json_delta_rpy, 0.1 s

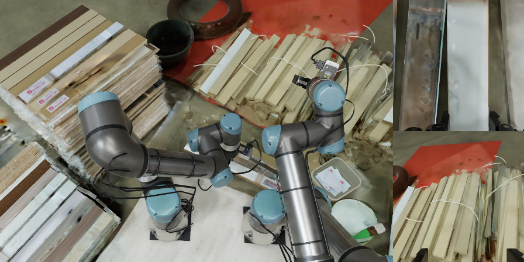R 344 -317 446, 70 -12 -70, -32 -94 -15, 88. L 236 -49 64, 0 0 -100, -89 46 0, 45. Camera -472 22 1418, 54 4 -84, 4 -100 -2

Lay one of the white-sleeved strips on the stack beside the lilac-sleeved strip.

{"left": {"position": {"x": 11.1, "y": -2.4, "z": 13.8}, "rotation": {"roll": -0.5, "pitch": -0.1, "yaw": 4.9}, "grip": 0.06}}
